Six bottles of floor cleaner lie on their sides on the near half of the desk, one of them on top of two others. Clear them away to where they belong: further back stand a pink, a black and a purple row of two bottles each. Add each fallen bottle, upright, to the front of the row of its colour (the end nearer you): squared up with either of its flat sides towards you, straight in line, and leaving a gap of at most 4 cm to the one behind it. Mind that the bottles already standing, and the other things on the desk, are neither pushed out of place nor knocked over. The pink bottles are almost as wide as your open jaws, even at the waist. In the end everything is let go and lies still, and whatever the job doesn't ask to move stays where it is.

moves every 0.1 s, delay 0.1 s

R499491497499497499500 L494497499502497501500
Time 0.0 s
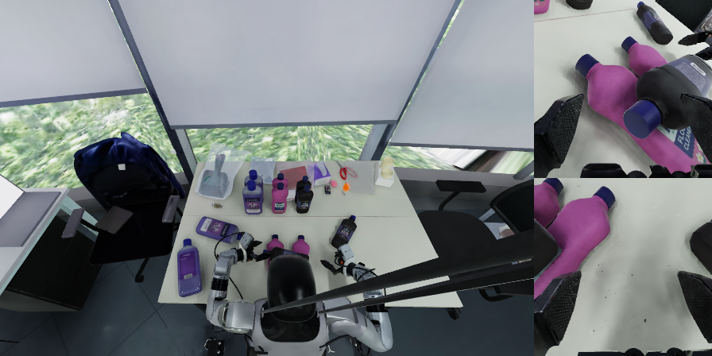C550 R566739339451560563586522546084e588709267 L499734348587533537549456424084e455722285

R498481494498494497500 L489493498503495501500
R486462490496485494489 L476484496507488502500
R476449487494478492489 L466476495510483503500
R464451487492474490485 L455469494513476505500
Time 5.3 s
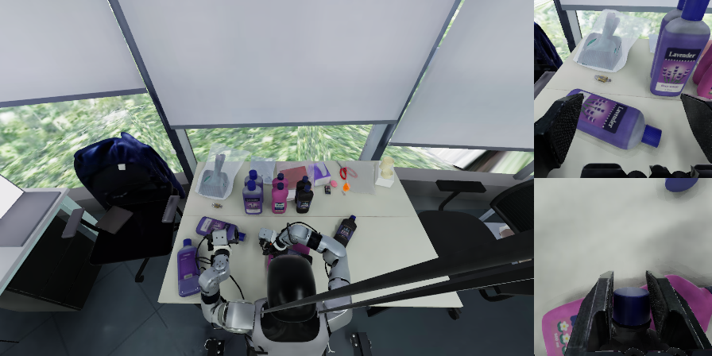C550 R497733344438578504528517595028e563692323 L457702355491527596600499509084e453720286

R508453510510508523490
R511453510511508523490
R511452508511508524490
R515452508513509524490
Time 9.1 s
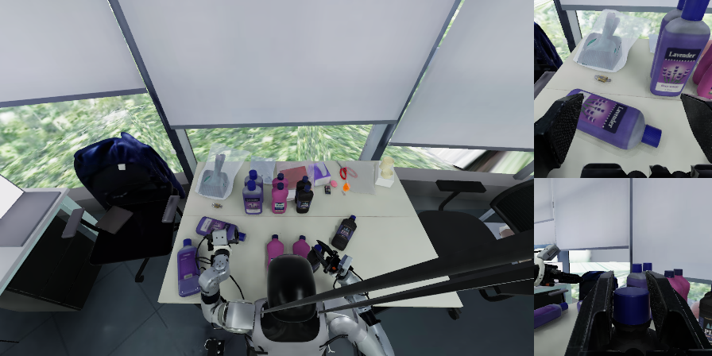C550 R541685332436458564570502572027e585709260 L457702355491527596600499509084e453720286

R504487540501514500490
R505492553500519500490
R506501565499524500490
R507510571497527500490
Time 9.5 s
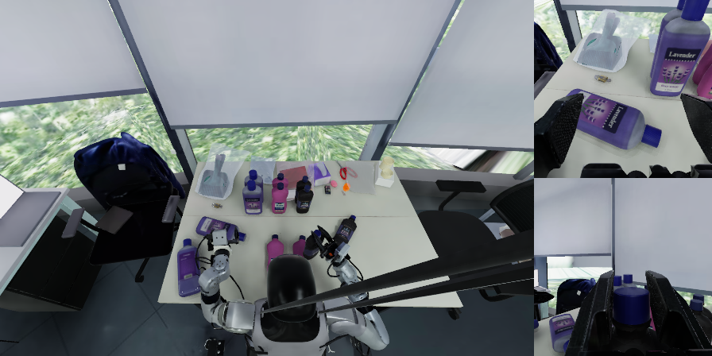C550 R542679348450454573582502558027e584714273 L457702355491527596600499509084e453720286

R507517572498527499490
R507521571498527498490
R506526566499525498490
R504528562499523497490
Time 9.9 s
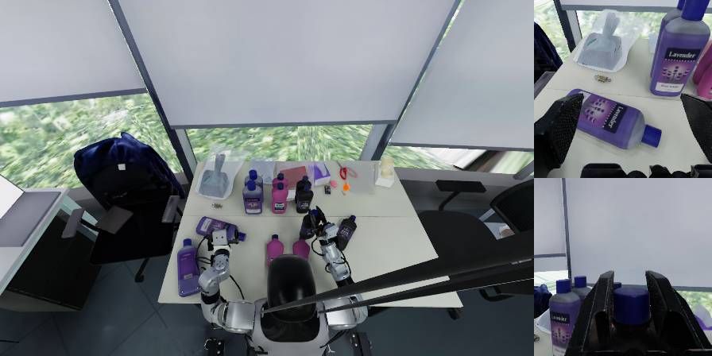C550 R545685372476455586595505530027e574720290 L457702355491527596600499509084e453720286

R502523553501518497490
R501519547501515496490
R500516536502509497490
R499513528502505497490
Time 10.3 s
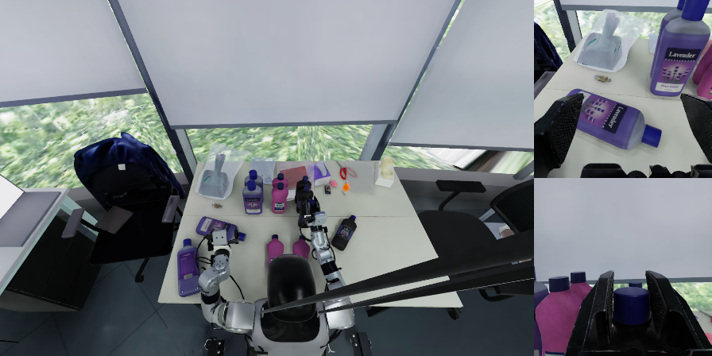C550 R546694389492457590599505511027e564720302 L457702355491527596600499509084e453720286

R499510517503502497490
R497506509503500498490
R495500503504499498490
R493494502504499498490
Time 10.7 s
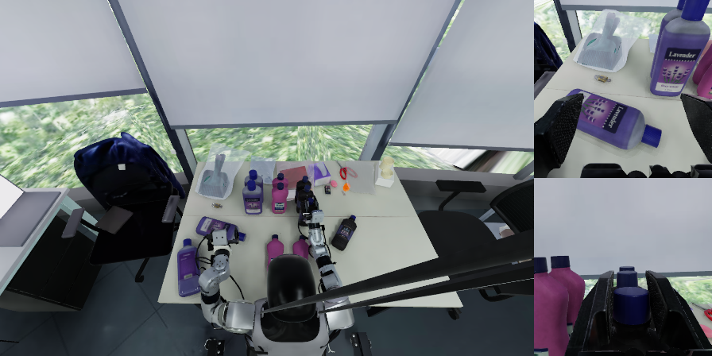C550 R548701393494457590600504508027e560718306 L457702355491527596600499509084e453720286

R493492502503499498490
R493492502502498498490
R493492502502498498490
R493492502502498498490
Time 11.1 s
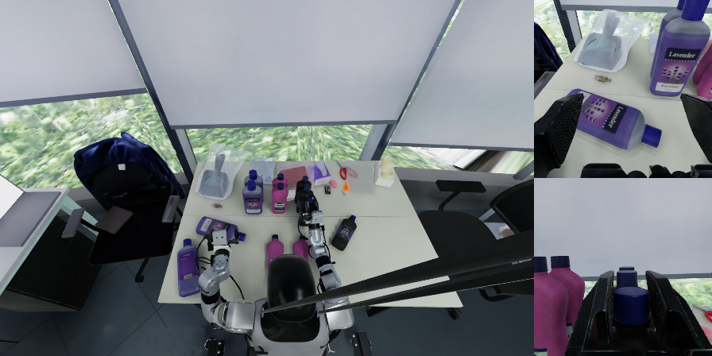C550 R547701393494456590600503508027e560718306 L457702355491527596600499509084e453720286

R494492502
R494492501
R495493501
R496495500
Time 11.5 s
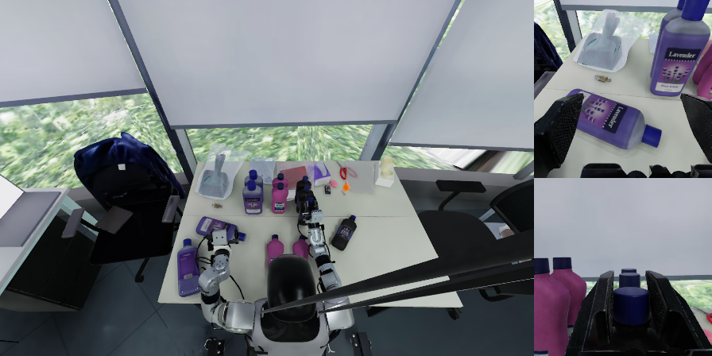C550 R547700394493456589600502509027e560718307 L457702355491527596600499509084e453720286

R497497500
hold
hold
hold
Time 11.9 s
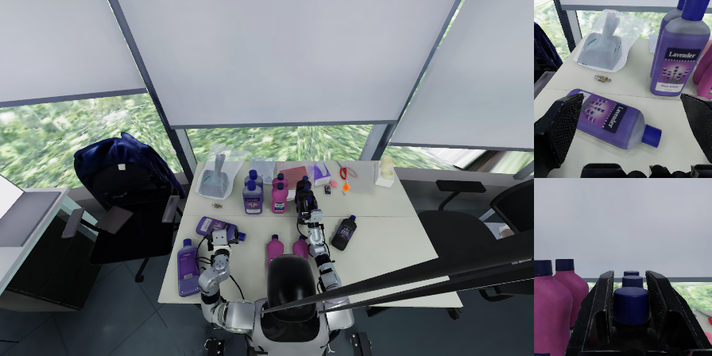C550 R546699394492455589600502510027e559718307 L457702355491527596600499509084e452720286

hold
R500501496502500500490 L501503500498503503500
R499503493504500500490 L502505501496505507500
R500507494503500500490 L504511502492512515491
R501512498 L506516503488516520491e471473490
R502510500 L505519504486519524489e466463489
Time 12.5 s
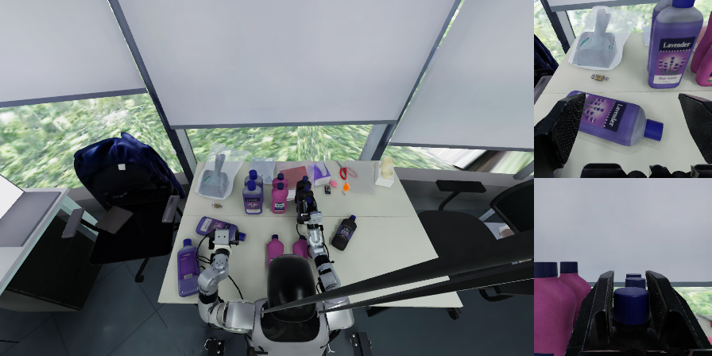C550 R545700392492452587599501510027e559718307 L459705355499534594599515496076e448715285

R501505500 L509518505486520523493
R502503500 L510518506486521523490
R502503500 L508518506486520524493
R502503500499501500526 L506517506486520524490
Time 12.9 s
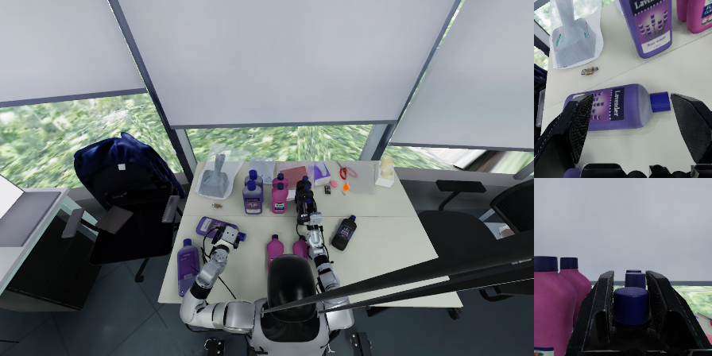C550 R545701392491452587599501510027e558718307 L463712356510552585585540465064e439701285

R502503500499501500526 L505518505486520524493
R502503500499501500522 L504518505486519524493
R502512503495501499505 L504519505487519524500
R502512502495501499500 L504521504486519524500
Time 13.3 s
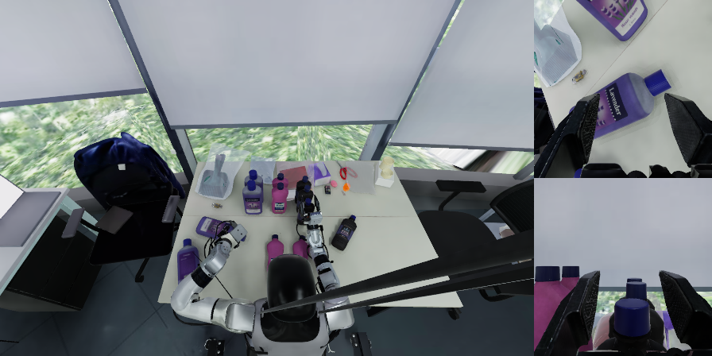C550 R545699392491450586599501510052e558718307 L467716358514568572559553439054e437688291

R501509502497500499500 L501523502485519525500
R501503494 L500523503485519527500
R502501487 L500523503485519528500
R502498474500500500500 L501522504485520528500
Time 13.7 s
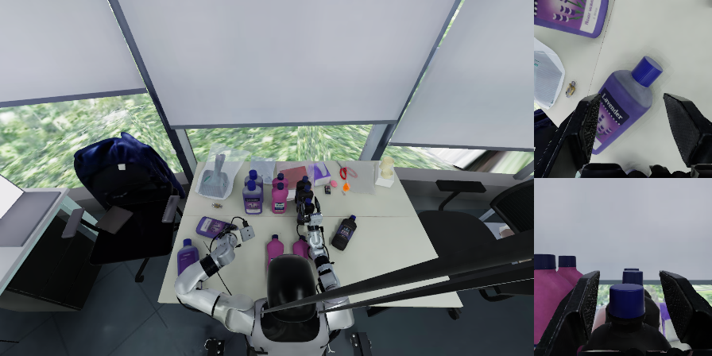C550 R546702390492453588600501510052e560719304 L470724359508583556524553418054e440683300

R501495466499500500500 L500521504485520528500
R498498466494500501500 L499518505486520527500
R496502472490500502500 L501516506487520526500
R495511482483502502500 L500510507491516520500
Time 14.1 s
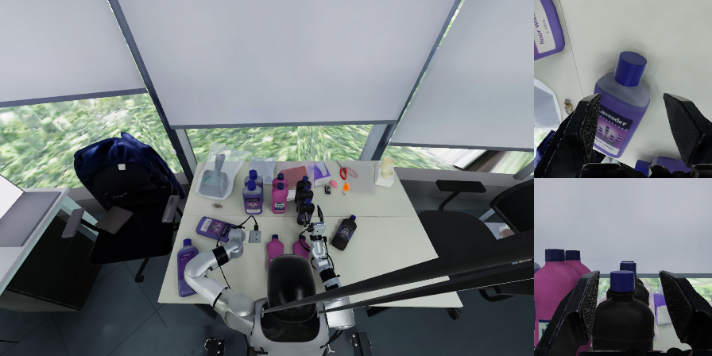C550 R547703379493459591600502508052e565724293 L472732359493592538487537408054e446681308

R496518489477503503500 L500505507495512515500
R495523492474503503500 L498499507499505508500
R496526492473503503500 L501495507502502504500
R496528491472504502500 L501493508503500501500
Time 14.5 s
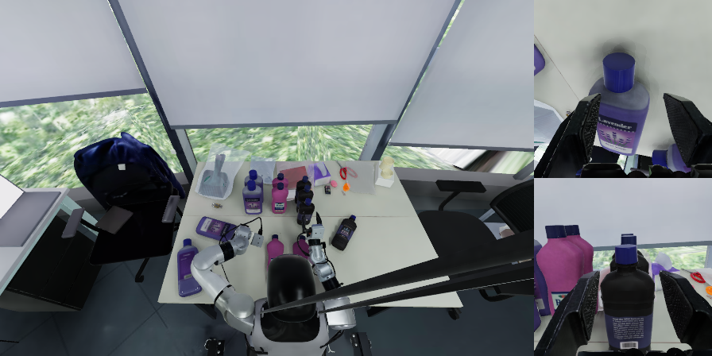C550 R546710376498485599600507503052e567725288 L472735359484593532473527408054e449681312

R496529490472504502500 L502492508504500500500
R497530490471504502500e489503504 L503491508504500499500
R497529489471504503500e484503509 L503491508504501499500
R498530489471504503500 L503492507504501499500
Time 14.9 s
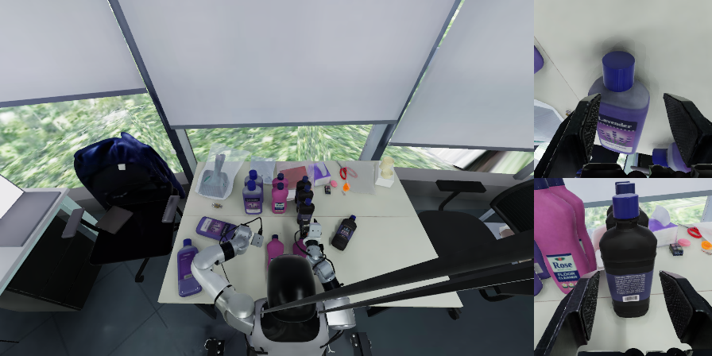C550 R544719373504518598599510495052e565725290 L472734360484593533473528408054e449681312

R499531488471504502500 L501495505
R498531488471504502500 L500497503
R498529488472503502500 L500498502
R498531488473503502500
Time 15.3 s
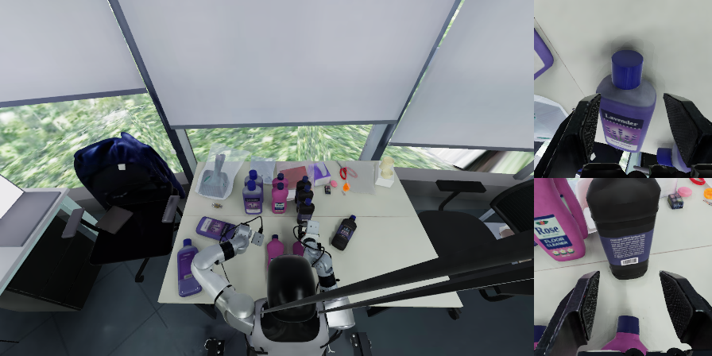C550 R544727370508548587598510485052e557724296 L472733361484592535472530409054e449681312

R498531487473503502500
R497529488475502502500
R496527488477501502500
R498521491483500501500
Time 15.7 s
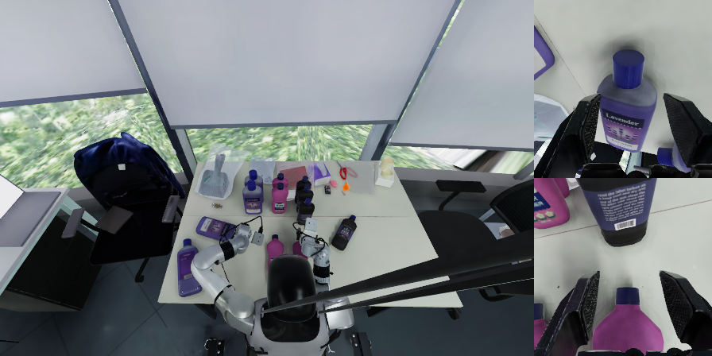C550 R544735367511571570597507478052e549722301 L472733361485592535472530409054e449681312

R496515493488500501500e500497506
R495508496494499501500e505499503
R493504498497498501500
R493502498499497501500
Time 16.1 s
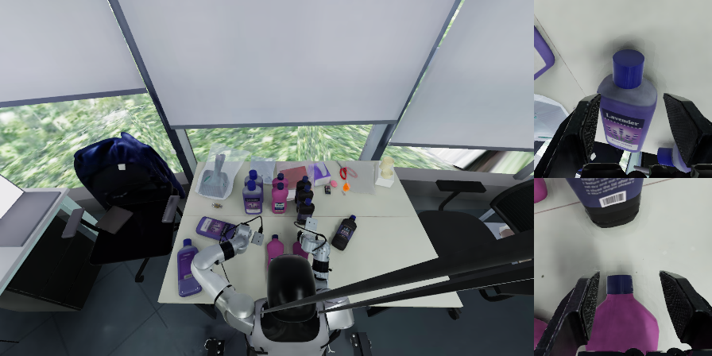C550 R544739365512577562597506475052e548721303 L472733361485592535472530409054e449681312

R494501498
R495501499
R495501499
R496501499
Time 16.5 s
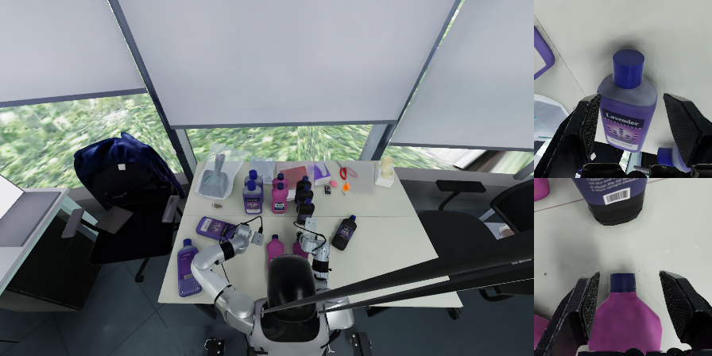C550 R544739365511578562597506476052e548721303 L472733361485592535472530409054e449681312

R498501499
hold
hold
hold
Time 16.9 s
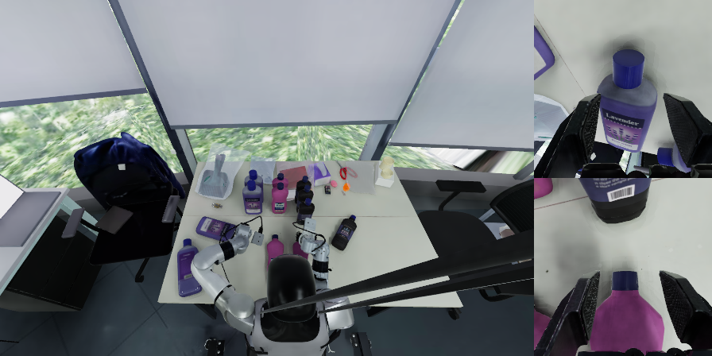C550 R543739365510578562597506477052e548721303 L472733361485592535472530409054e449681312

L500509503
L500518507
L500526510
L499529511
L498529510
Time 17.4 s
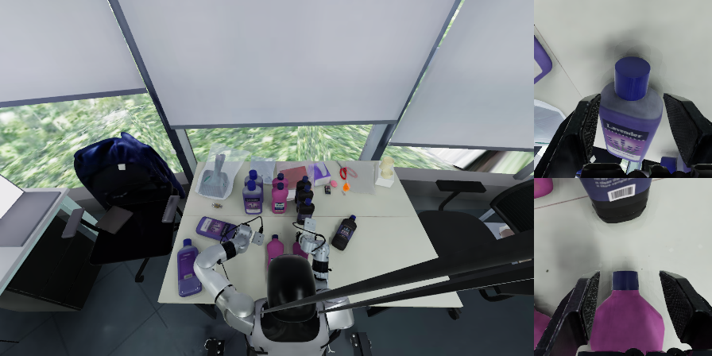C550 R543739365510578562597506477052e548721303 L472740364485592536473531409054e451685314

L496527509
L498520506
L498513503
L499507500
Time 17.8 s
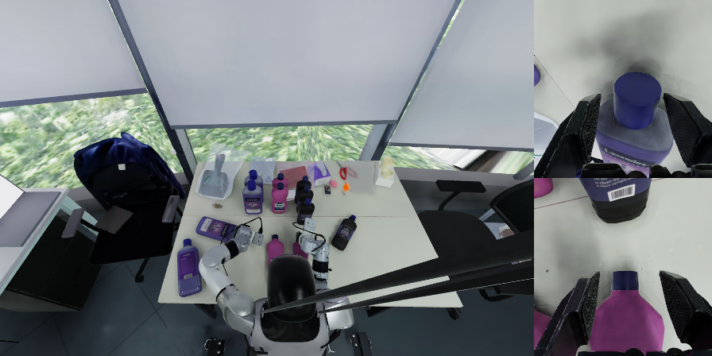C550 R543739365510578562597506477052e548721303 L472747367485592536473531409054e453689315

L500505499
L501504498500501500460
L501504497499501500460
L501503498500501500460
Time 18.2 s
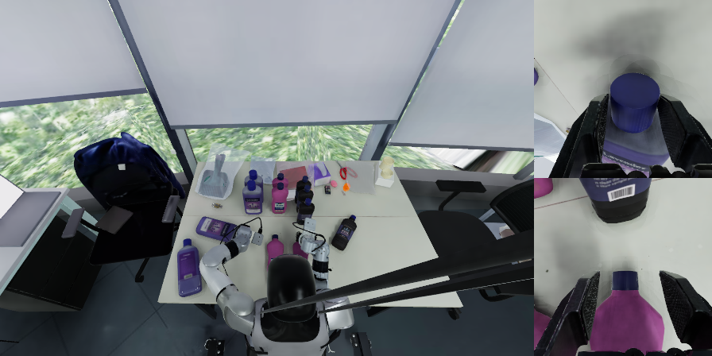C550 R543739365510578562597506477052e548721303 L471747367485592536473532409038e453689315

L500502498499500500462
L500502498499500500462
L500502498499500500462
L500498498499500498490
L500493499498500496490
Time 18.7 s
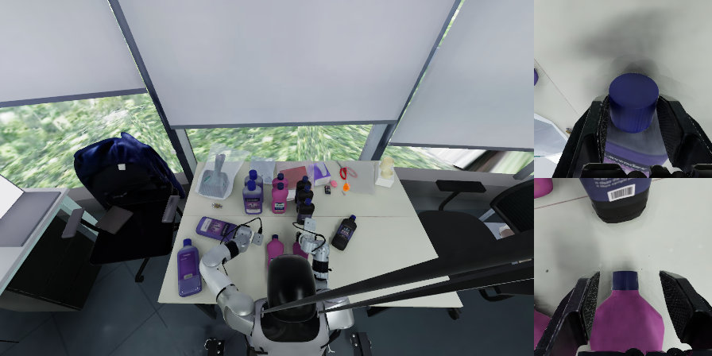C550 R543739365510578562597506477052e548721303 L471748367485592536473532409038e453689315

L500481501496498490490
L501470506496496485490
L504461513496493480490
L506457519496491478490
